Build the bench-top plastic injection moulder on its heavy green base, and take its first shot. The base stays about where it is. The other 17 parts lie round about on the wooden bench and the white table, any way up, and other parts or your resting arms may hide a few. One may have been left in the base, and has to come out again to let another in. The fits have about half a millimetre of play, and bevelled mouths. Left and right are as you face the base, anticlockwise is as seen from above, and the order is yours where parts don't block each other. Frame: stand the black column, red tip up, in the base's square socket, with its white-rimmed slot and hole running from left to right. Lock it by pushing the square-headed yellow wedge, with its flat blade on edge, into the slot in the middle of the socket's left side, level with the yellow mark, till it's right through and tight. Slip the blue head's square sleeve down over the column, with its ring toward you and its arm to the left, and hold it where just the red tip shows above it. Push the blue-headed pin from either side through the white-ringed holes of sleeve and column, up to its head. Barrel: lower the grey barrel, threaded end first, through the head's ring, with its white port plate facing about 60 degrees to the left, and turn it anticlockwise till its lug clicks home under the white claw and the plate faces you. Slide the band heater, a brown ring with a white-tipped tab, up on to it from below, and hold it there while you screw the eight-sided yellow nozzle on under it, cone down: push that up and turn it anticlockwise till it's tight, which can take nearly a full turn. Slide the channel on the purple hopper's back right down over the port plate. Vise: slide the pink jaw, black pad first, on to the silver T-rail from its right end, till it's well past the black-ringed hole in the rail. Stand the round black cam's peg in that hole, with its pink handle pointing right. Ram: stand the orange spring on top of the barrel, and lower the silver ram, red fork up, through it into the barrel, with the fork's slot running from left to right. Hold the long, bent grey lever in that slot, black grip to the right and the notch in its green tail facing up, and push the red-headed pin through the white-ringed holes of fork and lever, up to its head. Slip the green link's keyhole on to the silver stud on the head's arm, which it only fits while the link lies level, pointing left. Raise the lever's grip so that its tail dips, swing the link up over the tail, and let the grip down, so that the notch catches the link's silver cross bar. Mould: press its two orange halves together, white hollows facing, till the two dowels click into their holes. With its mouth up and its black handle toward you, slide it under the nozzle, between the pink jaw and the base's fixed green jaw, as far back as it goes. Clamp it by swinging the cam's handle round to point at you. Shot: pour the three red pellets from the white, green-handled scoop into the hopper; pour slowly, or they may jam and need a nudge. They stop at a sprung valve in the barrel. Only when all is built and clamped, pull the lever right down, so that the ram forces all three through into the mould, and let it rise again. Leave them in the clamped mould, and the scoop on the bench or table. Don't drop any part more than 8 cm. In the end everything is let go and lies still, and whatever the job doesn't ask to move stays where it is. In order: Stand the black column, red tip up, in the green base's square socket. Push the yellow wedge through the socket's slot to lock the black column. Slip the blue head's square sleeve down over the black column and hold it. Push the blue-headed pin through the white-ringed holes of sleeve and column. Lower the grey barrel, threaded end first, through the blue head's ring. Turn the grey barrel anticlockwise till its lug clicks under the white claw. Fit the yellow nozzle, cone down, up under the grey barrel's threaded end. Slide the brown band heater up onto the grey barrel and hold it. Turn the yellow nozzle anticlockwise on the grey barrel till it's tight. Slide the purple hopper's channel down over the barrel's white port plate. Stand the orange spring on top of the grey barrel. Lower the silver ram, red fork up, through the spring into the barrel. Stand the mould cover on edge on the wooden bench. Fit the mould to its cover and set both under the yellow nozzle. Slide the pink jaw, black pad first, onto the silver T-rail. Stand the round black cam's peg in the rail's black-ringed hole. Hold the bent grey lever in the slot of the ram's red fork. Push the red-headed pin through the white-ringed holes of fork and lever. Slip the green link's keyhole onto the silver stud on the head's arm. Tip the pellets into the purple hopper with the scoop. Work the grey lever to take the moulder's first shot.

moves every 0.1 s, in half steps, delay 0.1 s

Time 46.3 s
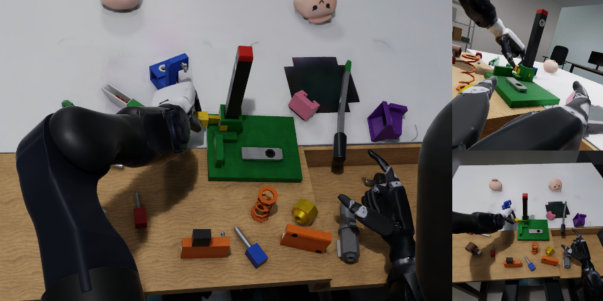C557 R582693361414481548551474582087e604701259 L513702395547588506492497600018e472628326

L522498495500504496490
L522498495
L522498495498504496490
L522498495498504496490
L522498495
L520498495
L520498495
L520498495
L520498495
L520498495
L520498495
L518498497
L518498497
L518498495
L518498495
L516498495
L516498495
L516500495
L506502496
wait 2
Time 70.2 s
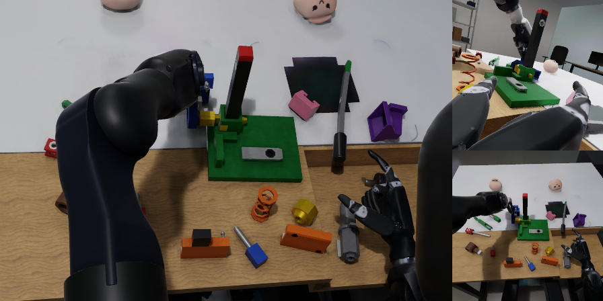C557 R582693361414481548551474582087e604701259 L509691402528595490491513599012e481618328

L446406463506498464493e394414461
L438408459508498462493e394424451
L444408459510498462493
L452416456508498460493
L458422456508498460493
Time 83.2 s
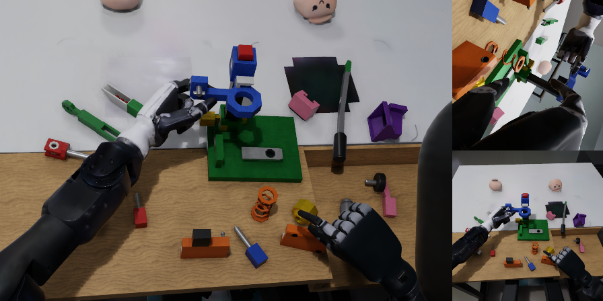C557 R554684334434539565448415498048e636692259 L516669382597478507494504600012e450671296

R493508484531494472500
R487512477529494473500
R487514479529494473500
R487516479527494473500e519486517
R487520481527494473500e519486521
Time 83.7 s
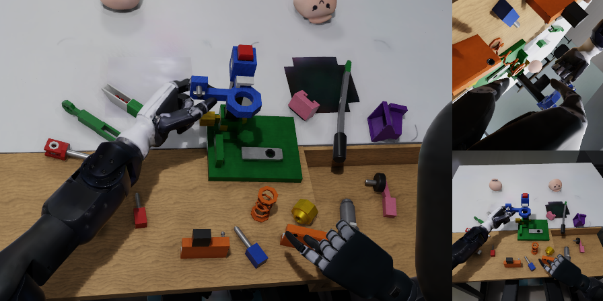C557 R551688329440537571429434475048e641689262 L516669382597478507494504600012e450671296

R489522485529492471500
R491526490529494471500
R488528491527494473500
R488532493525494473500
R488534495527494473500
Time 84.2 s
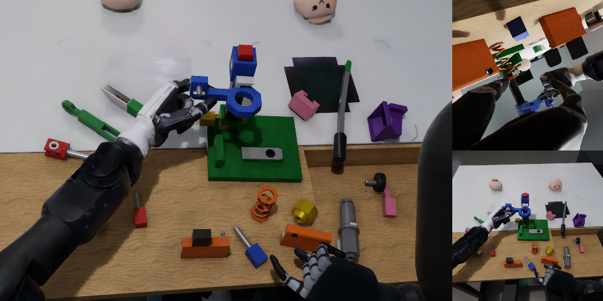C557 R548694324443532576419461456048e643687266 L516669382597478507494504600012e450671296

R490534499525494473500
R492530504521494477500
R494522506517496483500
R496512504510498491500
R496512504508498492500
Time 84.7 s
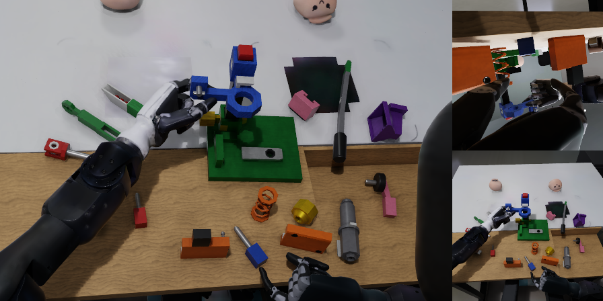C557 R546700323445528579416485447048e642687269 L516669382597478507494504600012e450671296

R496514504508498490500
R496516502508498490500
R496512502510498491500
R496516504510498491500
R496514504508498490500e503492520
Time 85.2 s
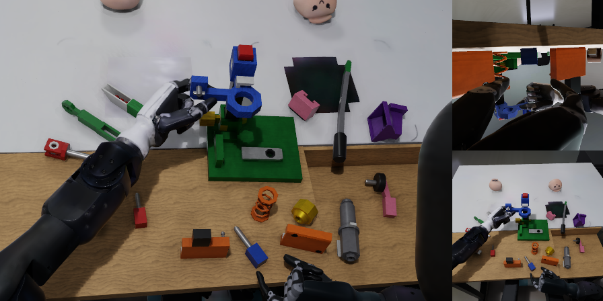C557 R545703323446526580416494445048e642687270 L516669382597478507494504600012e450671296

R496508502504500494500e503492518
R500498506
R504496508
R502498504
hold
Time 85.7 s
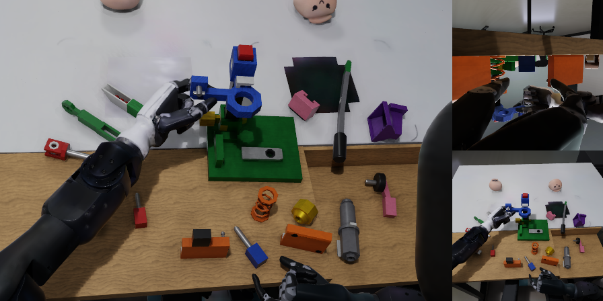C557 R544706323446527580417499444048e642686273 L516669382597478507494504600012e450671296

hold
R493508514
R487514523
R485512519
R483506515502498502500
R483506513
R485508513e489498525
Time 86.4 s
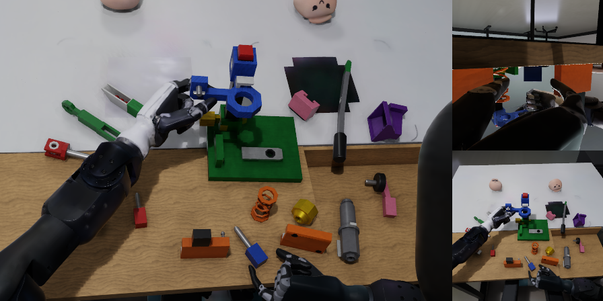C557 R543709328448526581416500446048e640687276 L516669382597478507494504600012e450671296

R488504507e495496524
R491504512
R491504516
R489506511
R488504509
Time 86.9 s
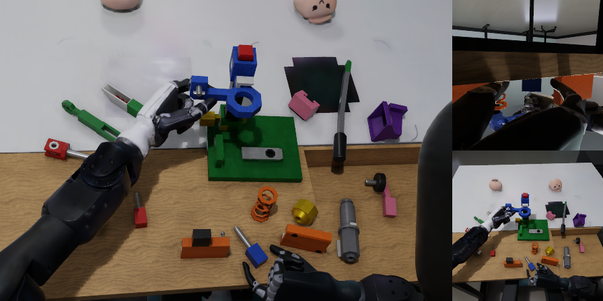C557 R541710330447526581417502445048e638687279 L516669382597478507494504600012e450671296

R492502506
R494500502
R496498498e499496510
R496498498e501496510
hold
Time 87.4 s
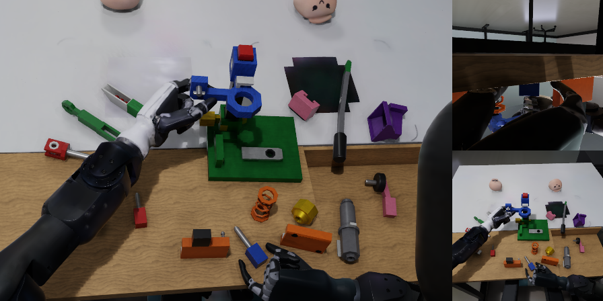C557 R539711331447525581417501445048e636687281 L516669382597478507494504600012e450671296

hold
hold
hold
hold
R500500500500498500460
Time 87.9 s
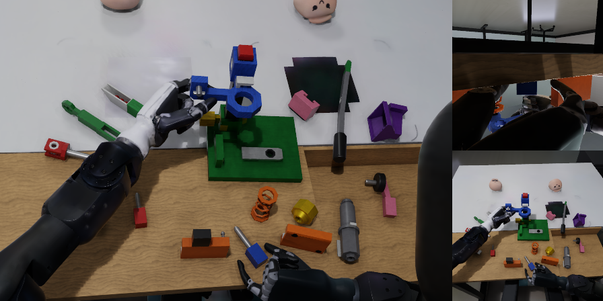C557 R539711331446525580417500444048e636687281 L516669382597478507494504600012e450671296

R500500500500500500460
R500502500500500500475
R500500498500498502484
R500500498500500500484
R500502500500500500484
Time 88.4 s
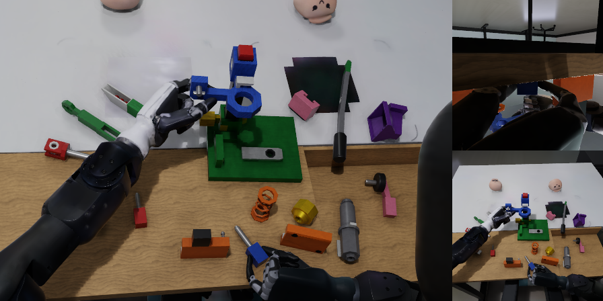C557 R539711332446525581417500445021e637687282 L516669382597478507494504600012e450671296

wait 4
R500474500498500500490
R500446500498500502490
R498434502487502513490
R500438508479506523490
R500452508473508525490
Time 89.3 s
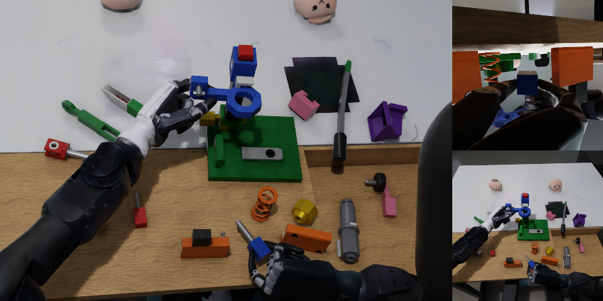C557 R539702332445528579417491446021e638685283 L516669382597478507494504600012e450671296

R500460508471506525490
R500464508471506525490
R501466510471506525490
R501468510471506525490
R503470512471504525490
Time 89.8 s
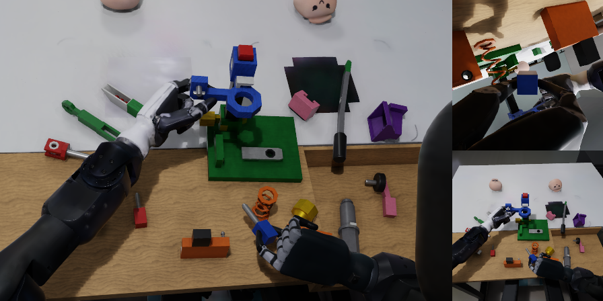C557 R540693335444536574419461457021e638686282 L516669382597478507494504600012e450671296

R503470516469504524490
R505472520469506524490
R505474520471504523490
R507478520469504522490e500496508
R509478524469504522490
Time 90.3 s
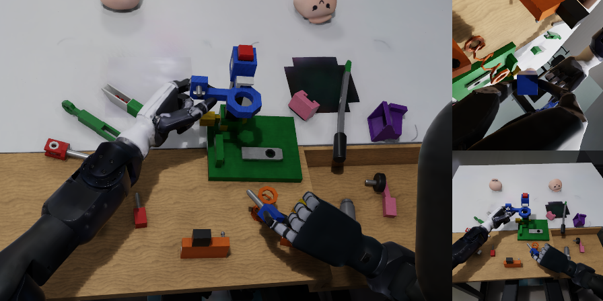C557 R541686339437543565429434475021e637687281 L516669382597478507494504600012e450671296

R511480529471504521490
R512480531471504521490
R511482529469502520490
R510484531469502520490
R508484532469502522490
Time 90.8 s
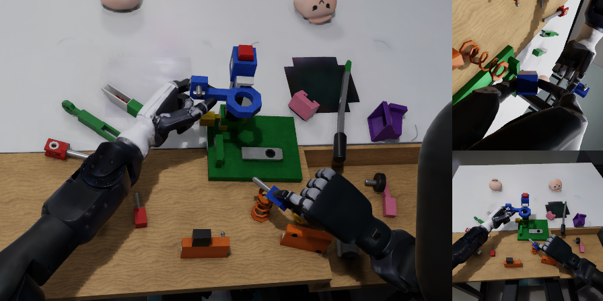C557 R544682345431547556442419496021e637686283 L516669382597478507494504600012e450671296

R508486532469500522490e505486526
R508486532469500520490e506482530
R512484537471500519490
R516482541471500519490
R510488539469500520490
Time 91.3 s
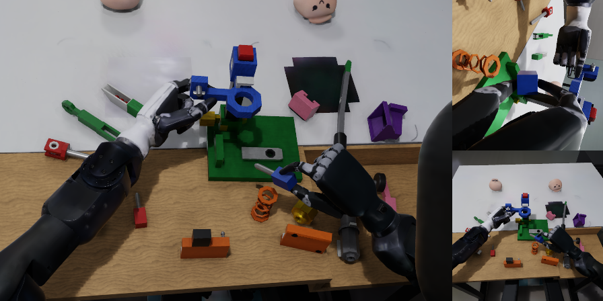C557 R546679353421546540460412525021e636684288 L516669382597478507494504600012e450671296

R508488536469498520490
R508488538469498520490e500482530
R506486538471498521490e502480534
R508484540471498519490
R510484543471496521490
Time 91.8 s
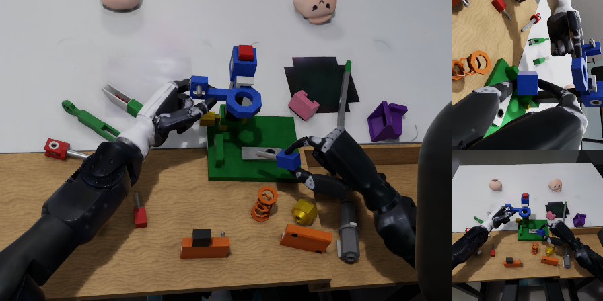C557 R548678361413541526476417550021e635682293 L516669382597478507494504600012e450671296

R508486540471496521490
R506486542471496521490
R504484540471496523490
R502484542471496523490
R502484540471494523490
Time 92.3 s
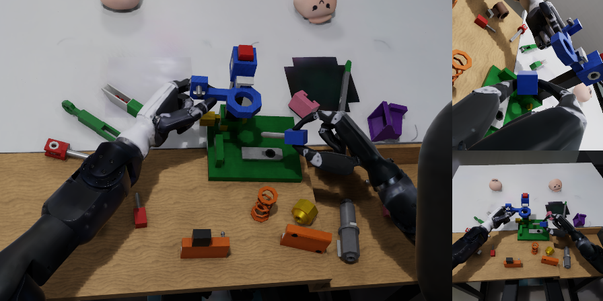C557 R551677371406530513488431572021e633679298 L516669382597478507494504600012e450671296

R500482540471494523490
R500480542471494523490
R498480540471494523490
R498478540473494523490
R496476540471494523490
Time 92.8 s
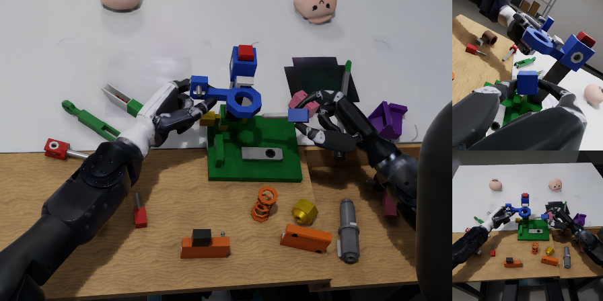C557 R553674380401513503496452588021e629677304 L516669382597478507494504600012e450671296

R496476538471494523490e461500520
R494476538471492523490e457502520
R486478533469490524490
R482480531469490522490
R489478521485496515490
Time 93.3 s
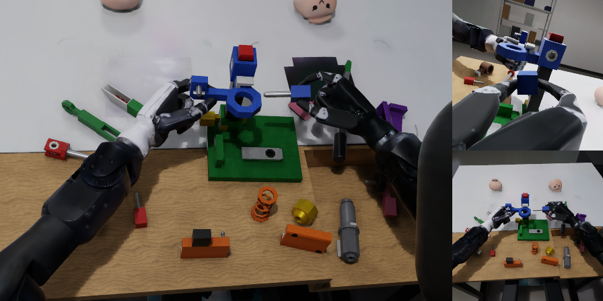C557 R553671389400493496497478597021e622676309 L516669382597478507494504600012e450671296

R491478520487496513490
R493482518483494515490
R493482520483494513490
R493482514490496509490
R491484512492496508490
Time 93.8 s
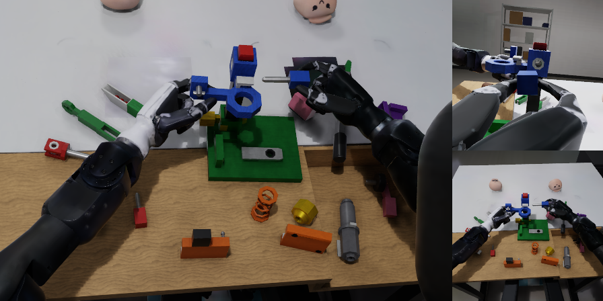C557 R552668394402482494496492600021e618674313 L516669382597478507494504600012e450671296

R492484510492496510490
R489484511490498509490
R487484511490496509490
R490486509492496508490
R494488506498498506490
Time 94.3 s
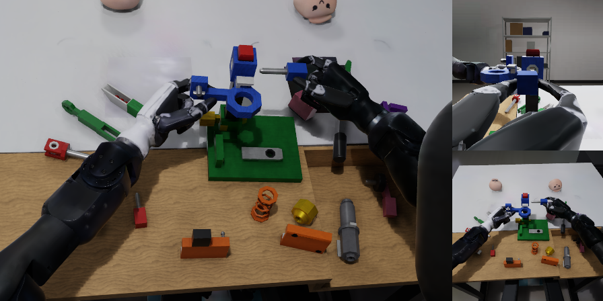C557 R551666396403475494494500600021e616672315 L516669382597478507494504600012e450671296

R496490502
R496494500
R498494500
R498492500
R498494500
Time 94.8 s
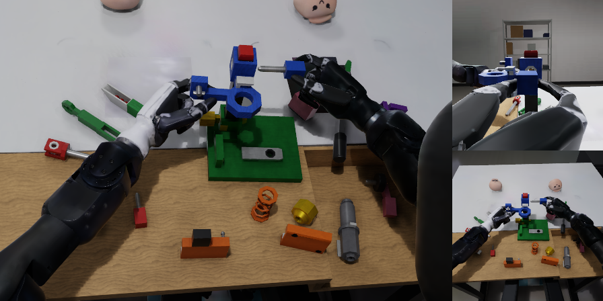C557 R550666397404474494493502600021e615672316 L516669382597478507494504600012e450671296

hold
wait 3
R498500498500504500490
R494502496502506498490
R492506496
R494510498
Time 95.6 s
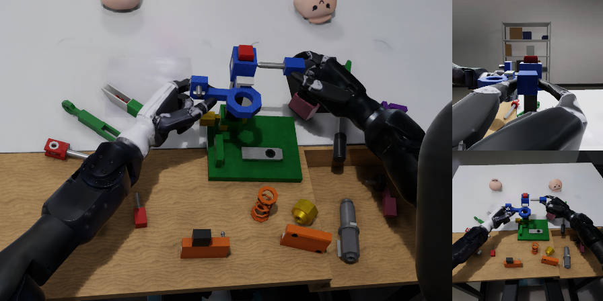C557 R549664397404473495494500600021e614672316 L516669382597478507494504600012e450671296

R490508501
R488506503
R490504503
R486506501
R482504501
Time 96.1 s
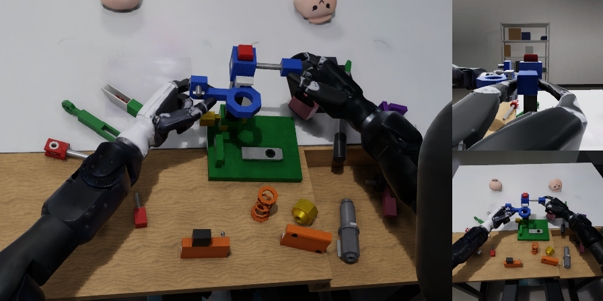C557 R548665397404472495495501600021e613673315 L516669382597478507494504600012e450671296

R482504501
R488502499
R492502500
R494502498
R494502498
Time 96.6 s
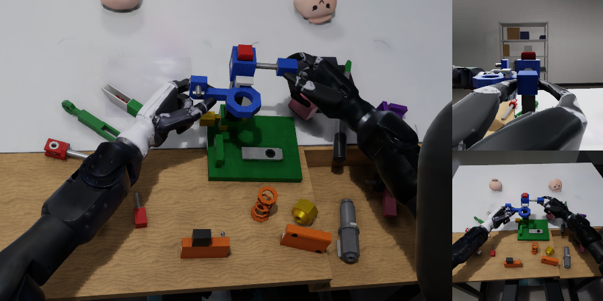C557 R547666397404473496496501600021e612673316 L516669382597478507494504600012e450671296

R496502498
hold
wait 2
R494502500498502498490
R488502499
R484498499
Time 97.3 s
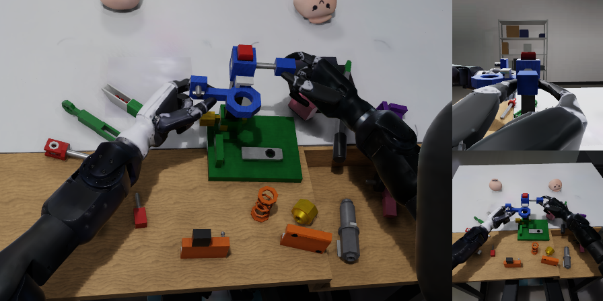C557 R545665397403474497496501600021e612673316 L516669382597478507494504600012e450671296

R484498499
R486500499
R488500499
R496500500
hold
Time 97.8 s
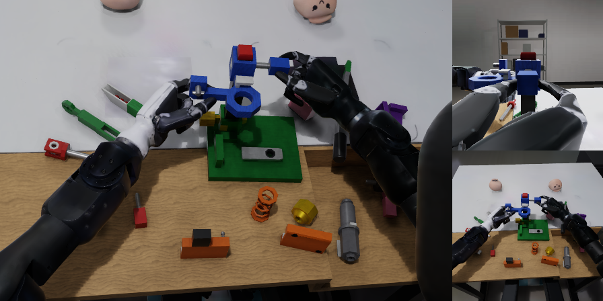C557 R543665397403474497497501600021e610673316 L516669382597478507494504600012e450671296

hold
L500500500500500500530
L500500500500500500530
L500500500500500500519
L500500500498500500505
hold
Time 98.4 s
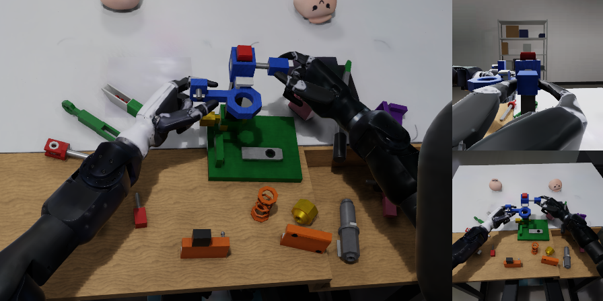C557 R543665397403474497497501600021e610673316 L516669382597478507494504600031e450671296

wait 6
R504500500500498498490
R508498502500496498490
R504496502500500498490
R498492502500504498490
R494500500500504504490
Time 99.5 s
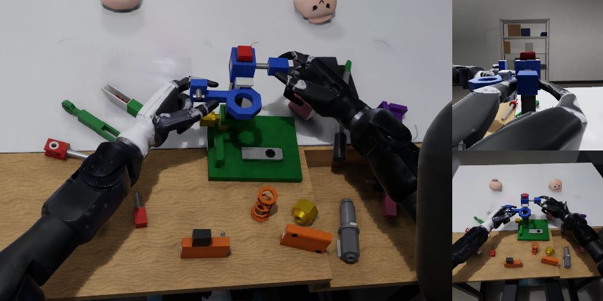C557 R543665397403475496495502600021e610672316 L516669382597478507494504600031e450671296

R492504500502502508490
R490506498500496508490
R488502497500492506490
R490496501500492500490
R488492503500494496490
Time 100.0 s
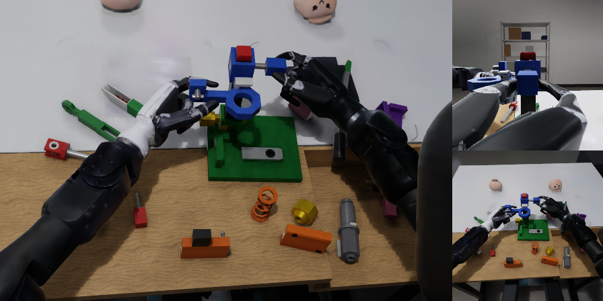C557 R542666397404473495494500600021e609673317 L516669382597478507494504600031e450671296

R486490501500500494490
R490490501500504494490
R490498496500506498490
R492502496502508502490
R492504494502504508490
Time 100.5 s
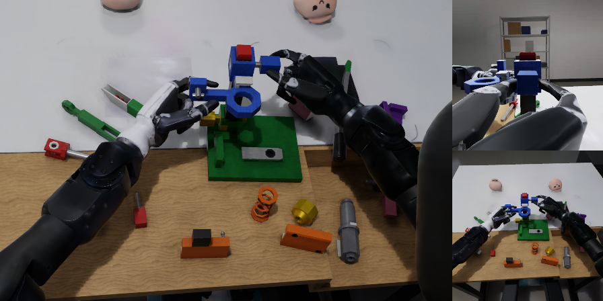C557 R539665397403476496495502600021e608672317 L516669382597478507494504600031e450671296

R490506494499500510490
R490500498500496508490
R486496501500490504490
R486496503500492498490
R484492505500496494490
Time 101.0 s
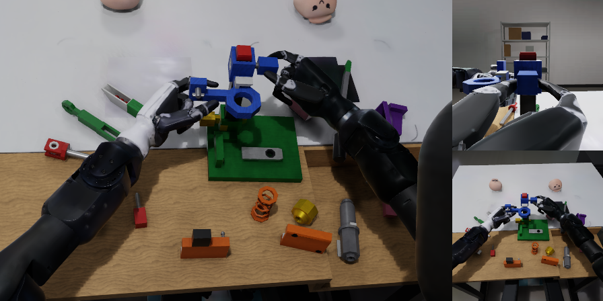C557 R538665397404473495494501600021e606672317 L516669382597478507494504600031e450671296

R482494497500500494490
R486496493500504494490
R492498496500504500490
R496500496502500506490
R496500498502500506490
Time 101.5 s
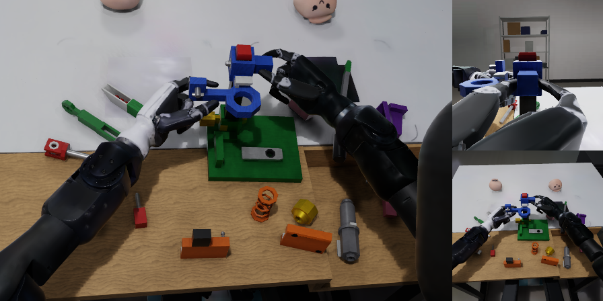C557 R536665397403476496495502600021e606672318 L516669382597478507494504600031e450671296

R494500498
R494500498
R494498498
R494496498
R496498498
R496500498
R496500498
hold
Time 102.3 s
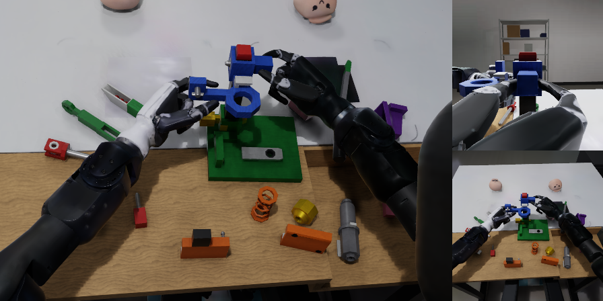C557 R536665397403474496496501600021e605672317 L516669382597478507494504600031e450671296

hold
hold
R498500500500498500530
R498500500500498500530
R498498500500500500520
R504498500500500500506
